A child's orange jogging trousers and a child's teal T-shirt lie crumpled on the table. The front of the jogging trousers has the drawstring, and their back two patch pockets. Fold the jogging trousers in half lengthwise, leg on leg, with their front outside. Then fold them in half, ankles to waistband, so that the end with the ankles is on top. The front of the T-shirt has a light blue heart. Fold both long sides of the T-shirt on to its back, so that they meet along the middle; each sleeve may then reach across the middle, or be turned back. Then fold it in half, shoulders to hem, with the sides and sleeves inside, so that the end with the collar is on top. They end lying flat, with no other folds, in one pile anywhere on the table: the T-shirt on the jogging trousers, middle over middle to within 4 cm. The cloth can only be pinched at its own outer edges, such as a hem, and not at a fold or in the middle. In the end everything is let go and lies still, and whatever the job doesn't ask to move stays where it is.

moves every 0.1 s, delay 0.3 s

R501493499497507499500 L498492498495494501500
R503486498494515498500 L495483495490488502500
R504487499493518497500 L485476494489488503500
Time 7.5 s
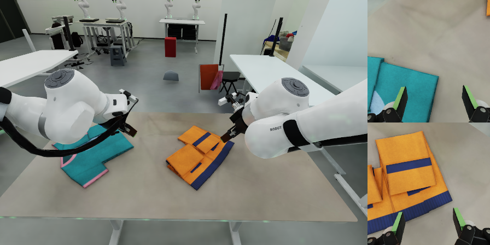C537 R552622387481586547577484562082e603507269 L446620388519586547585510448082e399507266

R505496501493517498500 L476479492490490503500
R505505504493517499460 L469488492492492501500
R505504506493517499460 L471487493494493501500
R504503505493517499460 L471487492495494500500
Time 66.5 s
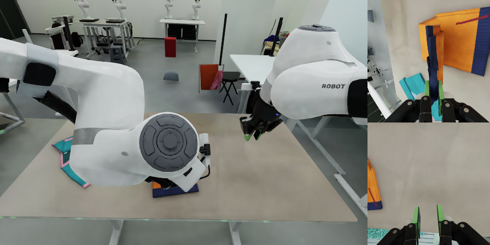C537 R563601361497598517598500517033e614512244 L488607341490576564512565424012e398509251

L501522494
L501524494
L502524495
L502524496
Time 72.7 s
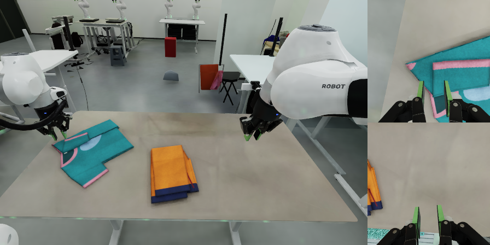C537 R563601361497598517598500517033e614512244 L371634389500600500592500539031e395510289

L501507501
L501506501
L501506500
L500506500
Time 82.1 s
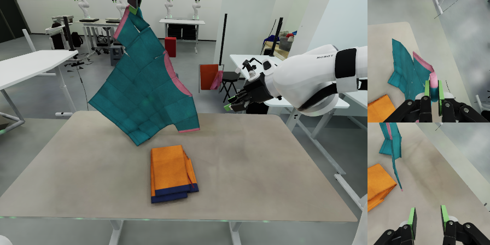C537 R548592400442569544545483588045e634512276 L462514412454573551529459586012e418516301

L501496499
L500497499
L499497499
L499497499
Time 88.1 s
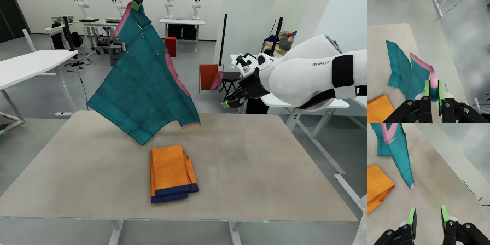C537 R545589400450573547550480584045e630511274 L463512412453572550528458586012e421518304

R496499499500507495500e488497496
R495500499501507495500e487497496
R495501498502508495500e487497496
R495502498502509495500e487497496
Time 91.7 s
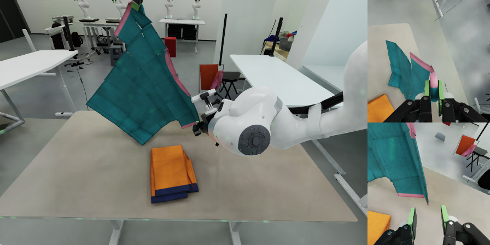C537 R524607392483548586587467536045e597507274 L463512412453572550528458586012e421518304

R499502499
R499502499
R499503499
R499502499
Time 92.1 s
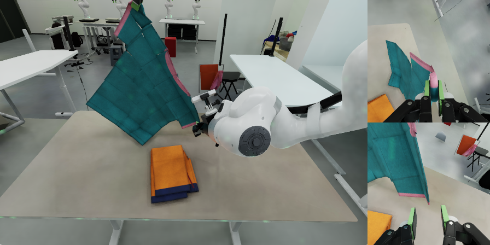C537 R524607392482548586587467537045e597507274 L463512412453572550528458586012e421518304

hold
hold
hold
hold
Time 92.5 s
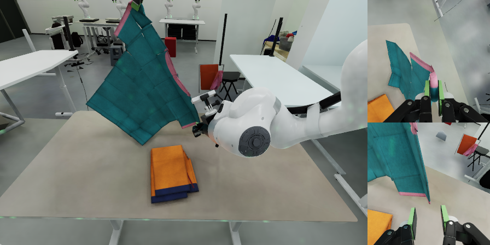C537 R524607392482549586587467537045e597507275 L463512412453572550528458586012e421518304

R499506510501500501500
R497511519
R496513522
R496509517
R498504512
R499505510
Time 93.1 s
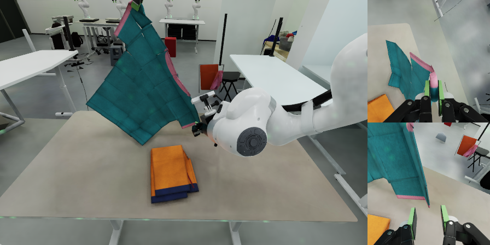C537 R523611397482548586587468537045e595508280 L463512412453572550528458586012e421518304

R499504507
R499502506
R499502506
R499504508
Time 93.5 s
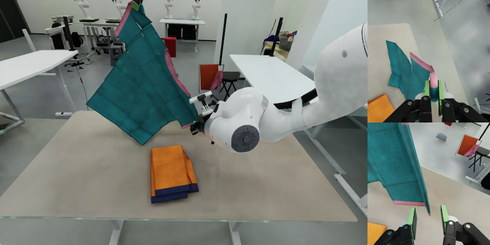C537 R522613401481548586587468537045e594509286 L463512412453572550528458586012e421518304

R499505508
R499503508
R499502505
R500501503
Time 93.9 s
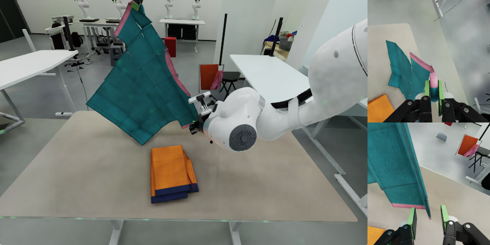C537 R521614403481548586587468537045e593509288 L463512412453572550528458586012e421518304

hold
R501499501500501500460
R501499501500501500460
R500500501500500500460
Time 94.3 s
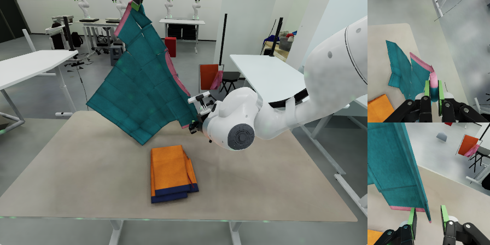C537 R521615405481548586587468537045e592510290 L463512412453572550528458586012e421518304

R500500500500500500467
R500500500500500500477
R500500500500500500487
R500500500500500500487
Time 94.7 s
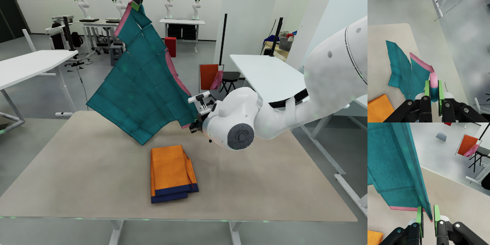C537 R521615405482548586587468537014e592510290 L463512412453572550528458586012e421518304

R500500500500500500487
hold
hold
hold
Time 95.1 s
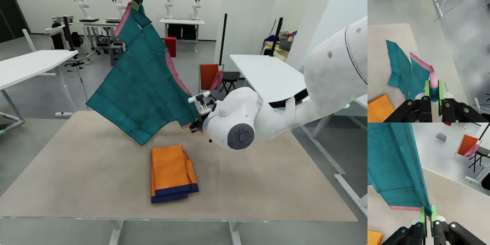C537 R521615405482548586587468536013e592510290 L463512412453572550528458586012e421518304

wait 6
R504490502496498497490 L498501501500500496490
R508480503492495494490 L495501501499499492490
R510473505490494493490 L492501501499499491490
R510477503491495493490 L494501500499500492490
R507484501491496493490 L497502500499500493490
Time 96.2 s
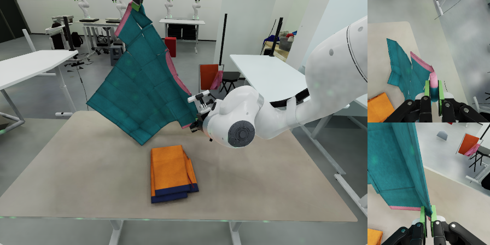C537 R522611405481553583585466541013e594509289 L462512412457575550525457587012e420517303

R507484500493497494490 L495501500499500493490
R506489500495498496490 L498501501500500496490
R505490500495498496490 L498502501500500496490
R503494500496498497490
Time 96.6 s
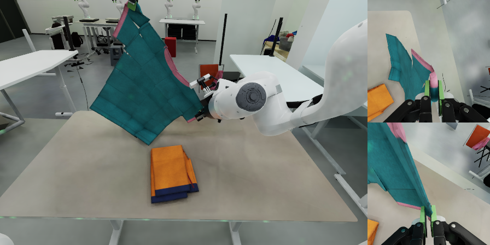C537 R526603407481563575578464550013e596508285 L460513412465580548520456588012e416515301

R506486501495497495490 L496501501500500496490
R507483500495496493490 L495501500500500493490
R506485500495497495490 L496501500500499495490
R506483500494497494490 L495501501500499495490
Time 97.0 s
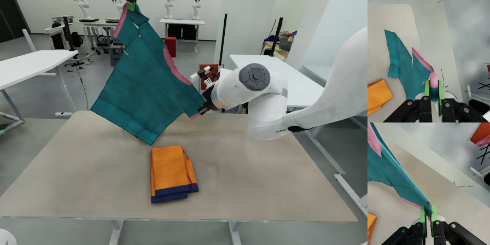C537 R527599408483568571575462555013e598507281 L459513413469582548518455588012e414514299

R510479502492495490490 L497502501500500492490
R512467505490493487490 L492501502501500487490
R507476501493496491490 L491501500501500492490
R508480503494496491490 L496503499501500493490
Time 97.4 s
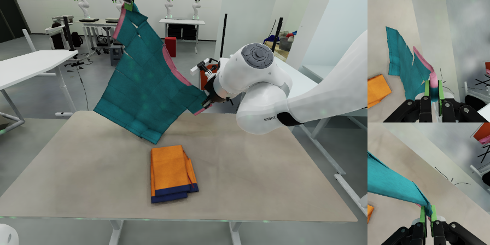C537 R531591409487576564567459562013e600507278 L458513413477585548512454588012e412512295

R511478504493494488490 L497503500500500491490
R509474504494496490490 L492501502501500491490
R507473503495497490490 L493502500501500492490
R509477504495495487490 L497504499501500491490
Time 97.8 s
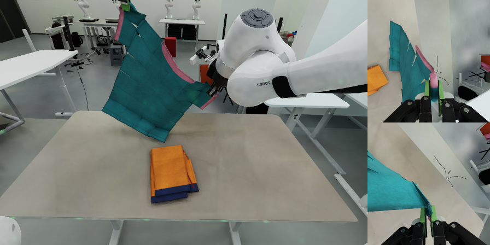C537 R535581410495583556554455571013e601507277 L455513413489587549505452587012e410510287

R510476506495497489490 L494502500501500493490
R509473505496497489490 L493502500501500494490
R510474504496495487490 L497503498501500492490
R509474504497497489490 L495503498501501493490
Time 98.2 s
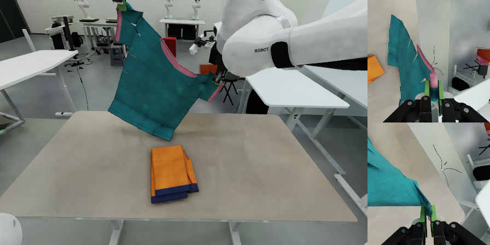C537 R539569412505586550543453577013e600507279 L452513413499587550499450587012e410508280

R508472502497497489490 L494504498502501494490
R511472501498495487490 L497504497501500493490
R511469499498496488490 L495504497501500493490
R509469493497496491490 L495506492501499492490
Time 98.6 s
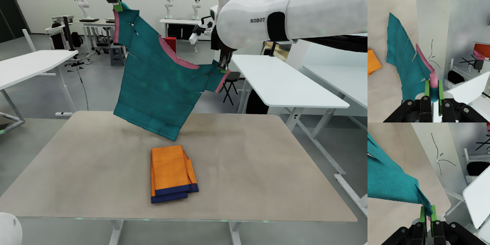C537 R543559413516587547530450581013e597508282 L450514412507586551494449586012e411508274

R508471488497495492490 L495509487501499491490
R507468486497495492490 L493511484501499490490
R505471479497495495490 L496513480498499494490
R503476475496495497490 L500515476496499497490
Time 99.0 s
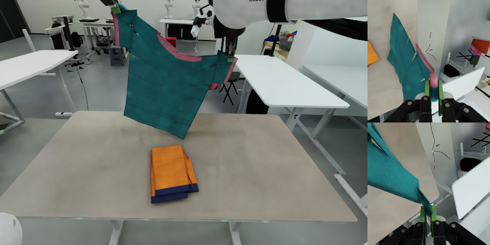C537 R547546411525585546517450585013e596508283 L448516410516584552487449585012e411508267

R503485481497497499490 L503510481497499499490
R502487479497497500490 L501508479497499499490
R501489476496496500490 L501512475494499499490
R502487468496496500490 L501512467492499499490
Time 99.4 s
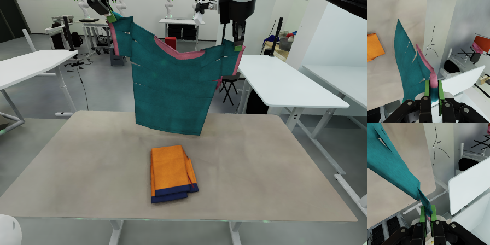C537 R549536402527586544508453588013e598507280 L447520401521584550482453586012e413509257

R502490467496497499490 L501509466492499499490
R501497473497498499490 L501508466491500499490
R501499475498498500490 L501508466491501498490
R502498475499498500490 L501505465491502498490
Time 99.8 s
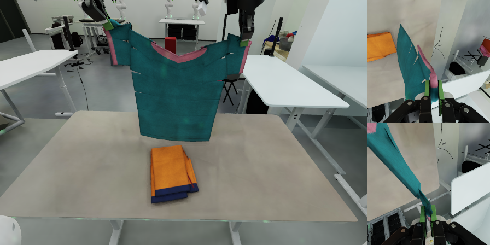C537 R549531391525588541503457590013e601507275 L447524389521588542480462590012e413510251

R502500473498498500490 L500504465490502498490
R500502474498498500490 L501504465489502499490
R501503475 L500503466489501498490
R502503474499498500490 L501502465490501498490
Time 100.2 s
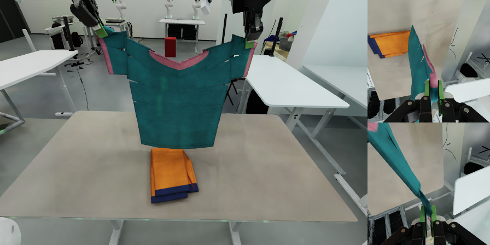C537 R549530381524589539500460592013e604507268 L448526375524592530481475595012e413512246

R502503473 L500502465490502498490
R501503473498498500490 L501503465490502499490
R502503474 L501503466490502499490
R501503474498498499490 L501502465490501499490
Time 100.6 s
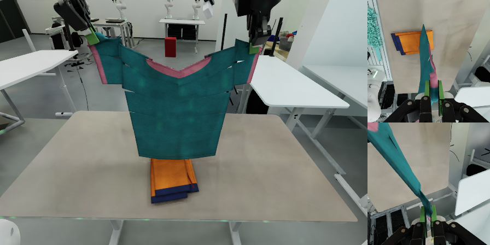C537 R549531370523590538497461592013e608507262 L448527361528595515483490598012e411512243

R502504474 L500502465489501498490
R501504473499499500490 L500503466489502498490
R502503473499499500490 L500503466490502499490
R502503473499498500490 L501503465490502499490
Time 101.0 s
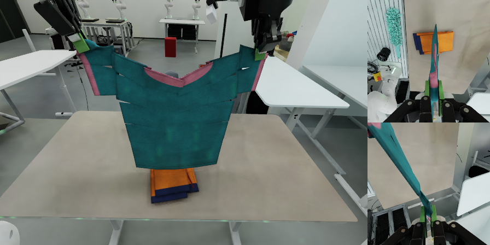C537 R549532360523590536494464593013e612508257 L448528346530596500485505599012e410513240

R501503474498498500490 L501503464490501499490
R501504474 L500504466490501499490
R501504475499499500490 L500504466490502499490
R501503485 L501502479494501500490
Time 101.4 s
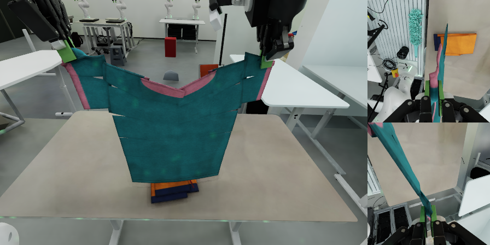C537 R550533349522591536492465593013e617510252 L448529332531594485488520597012e409514238

R501508487 L500507485496500500490
R501511487 L500512485497500500490
R501512483499500500490 L501514480496501500490
R501505490 L501507489
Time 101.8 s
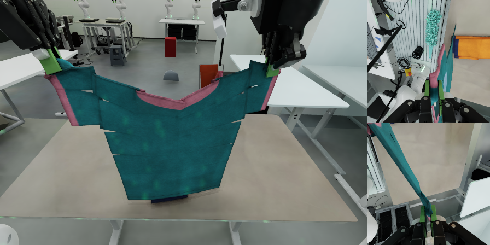C537 R550535342522591535491466594013e620512248 L448530322532592476490529595012e408515235

R501507495 L500507494
R500510496 L500509496
R500511494 L500511494
R500507495 L500509495
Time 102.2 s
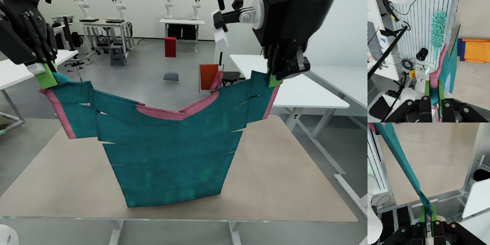C537 R550538337522591534490467594013e623513246 L448534317532591472491532594012e408517231

R501506496 L500508496
R500507497 L501508497
R500507496 L501508497
R500506495 L501507497
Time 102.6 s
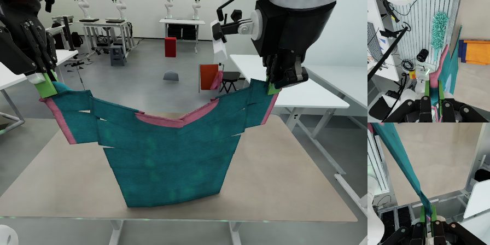C537 R550542335522591534490467594013e624513245 L448537315532591472491532594012e408519228

R500504497 L500505498
L501502499
hold
hold
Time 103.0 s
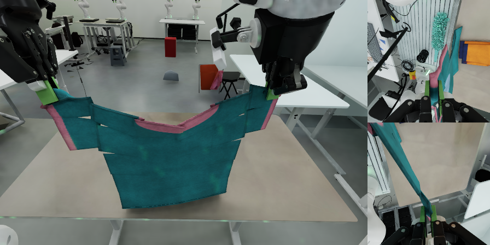C537 R550544334522591534490467594013e625514244 L448539314532591472491532594012e408519227

hold
hold
hold
hold
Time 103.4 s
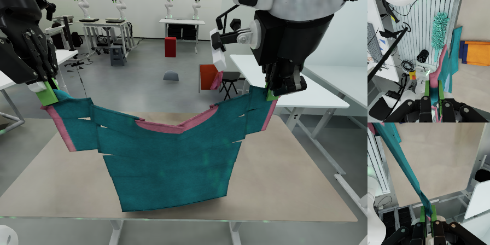C537 R550544334522591534490467594013e625514244 L448539314532591472491532594012e409520227

hold
hold
hold
hold
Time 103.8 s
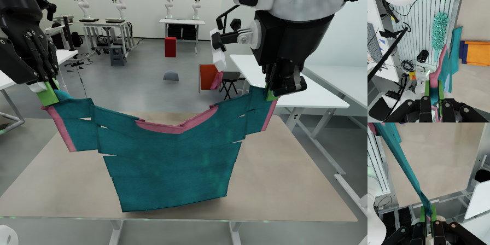C537 R550544334522591534491467594013e625514244 L449540314532591472491532594012e409520227

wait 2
R498501514499499500490 L497502513
R495503527497499500490 L494503526
R493506536496499499490 L493506534
R492506534497499498490 L493505532
R494508530498499499490 L493509528
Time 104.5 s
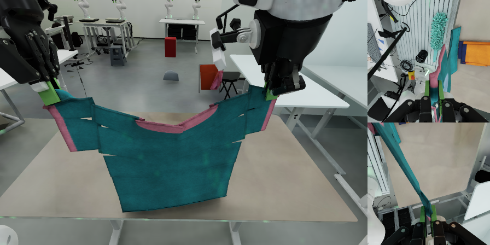C537 R549545339521592533490468594013e623513246 L448541318532591473490532594012e408518229

R495512529497499499490 L493512527
R495517529497499499490 L494517527
R494518528497499499490 L495519526
R495519525 L495520524
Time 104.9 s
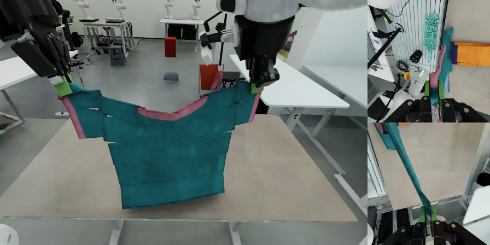C537 R547549351522593529488473596013e617509255 L445545330532591472490532594012e408514238

R496520526498499499490 L494520523
R495522525498499499490 L494521523
R495522525497499499490 L495521523
R495521525 L495522523
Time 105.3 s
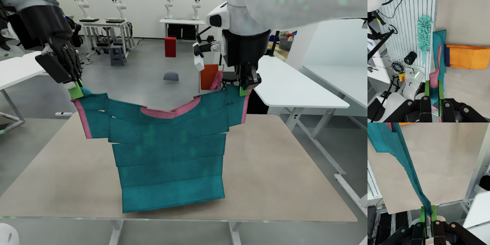C537 R544558362522594526487476596013e612507262 L443553340532591472490532594012e408511244

R495521524498499500490 L495522522
R496523524498499499490 L494523522
R497523524497499499490 L495522522
R495523525 L494522522
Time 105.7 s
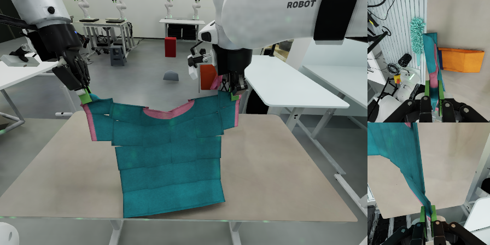C537 R542567371523595523486479597013e606507269 L441562350532591472490532594012e407510251

R495523524498499500490 L495523521
R495523523497499500490 L495524521
R496523523 L495524521
R495524524498499499490 L494523522
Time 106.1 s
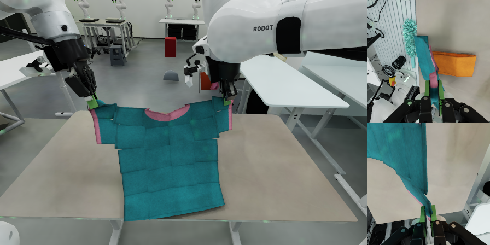C537 R540578381523595521485483597013e601507277 L439572358532591472490532594012e407508259

R495525522498499499490 L494523521
R496524522498499499490 L495523521
R496523523497499500490 L495523521
R496524523 L495523521
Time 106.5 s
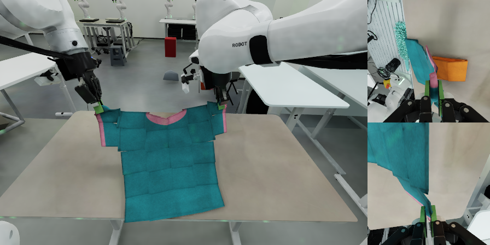C537 R538588389524595518484486598013e595508285 L438582367532591472490532594012e406507267

R495525523498500500490 L495523520
R496526522498499499490 L495524520
R496525522497499499490 L495524521
R496524523 L494524521
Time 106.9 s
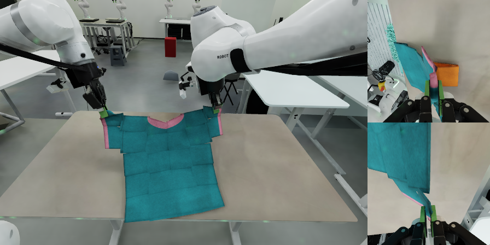C537 R537598398524596515483489598013e589511294 L436592375532591472490532594012e404508276

R495525522498500500490 L495523521
R496525521497499500490 L495523520
R496525522497499500490 L495523521
R496525523 L494524521
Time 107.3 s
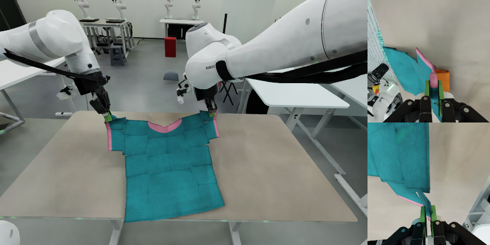C537 R535609406525596513482491598013e583516303 L434602383532591472490532594012e402509286

R495526522498499500490 L494524521
R495526521497499500490 L494524521
R496525523497499500490 L495523521
R497523521 L495521519
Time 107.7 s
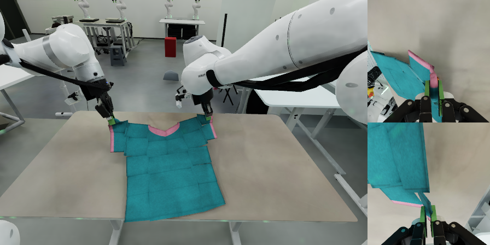C537 R533620414525596510481494598013e578523312 L433612391531591472490532594012e400512296

R496519516498500500490 L496518516
R497515513 L496514513
R499508508 L497507508
R500507507498499500490 L497506507
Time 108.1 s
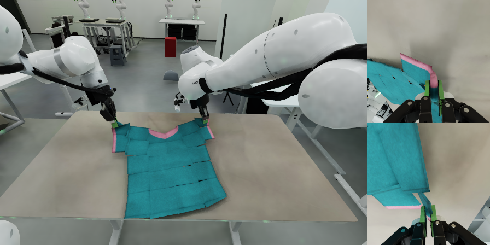C537 R532630422526596508480497598013e574530319 L431622398532591472490532594012e399515304

R499507506 L497506506
R499509508 L497508507
R499508507 L497507507
R499505506 L498505506
